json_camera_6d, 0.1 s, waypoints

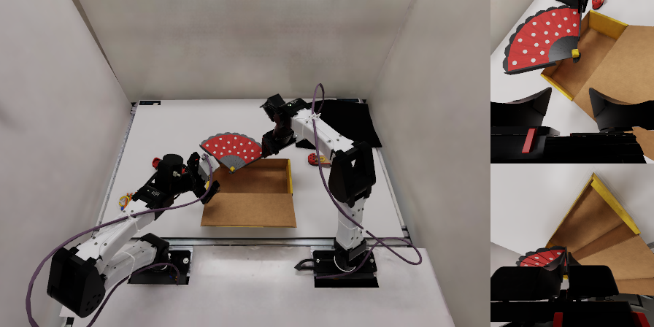R 78 -36 966, -10 39 92, 51 81 -29, 3. L -119 47 912, 66 -25 71, 59 76 -27, 86. Camera 946, -2 -54 -84
{"right": {"position": [0.078, -0.036, 0.966], "rotation": [0.852, -0.443, 0.279, 0.514, 0.809, -0.286], "gripper": 0.003}, "left": {"position": [-0.119, 0.047, 0.912], "rotation": [0.476, -0.594, -0.648, 0.585, 0.764, -0.271], "gripper": 0.086}}

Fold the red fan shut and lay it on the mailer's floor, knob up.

{"right": {"position": [0.074, -0.034, 0.965], "rotation": [0.846, -0.447, 0.292, 0.522, 0.806, -0.279], "gripper": 0.000}, "left": {"position": [-0.118, 0.040, 0.909], "rotation": [0.455, -0.594, -0.664, 0.602, 0.754, -0.262], "gripper": 0.086}}
